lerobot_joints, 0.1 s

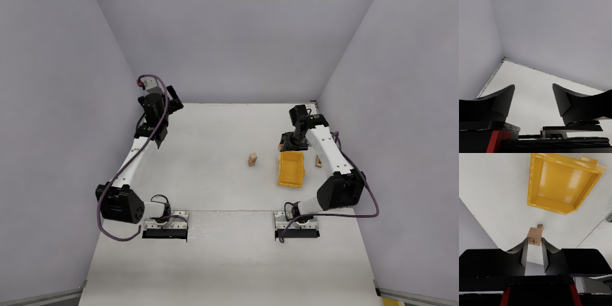R joints 8 85 79 -72 6 101, 297 -239 197, 21 -6 -98, -98 -4 -21, 31. L joints -9 76 69 -3 -18 -14, 439 287 341, 96 19 -19, 23 -94 24, 92. Camera -170 12 967, 49 0 -87, 0 -100 0
{"right_j1.pos": 7.6, "right_j2.pos": 84.5, "right_j3.pos": 78.8, "right_j4.pos": -71.9, "right_j5.pos": 5.7, "right_j6.pos": 100.5, "right_grip.pos": 34, "left_j1.pos": -8.8, "left_j2.pos": 75.9, "left_j3.pos": 69.2, "left_j4.pos": -3.5, "left_j5.pos": -18.4, "left_j6.pos": -13.9, "left_grip.pos": 100}

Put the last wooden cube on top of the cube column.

{"right_j1.pos": 13.0, "right_j2.pos": 86.2, "right_j3.pos": 80.7, "right_j4.pos": -71.2, "right_j5.pos": 5.8, "right_j6.pos": 102.9, "right_grip.pos": 21, "left_j1.pos": -8.8, "left_j2.pos": 75.9, "left_j3.pos": 69.2, "left_j4.pos": -3.5, "left_j5.pos": -18.4, "left_j6.pos": -13.9, "left_grip.pos": 100}
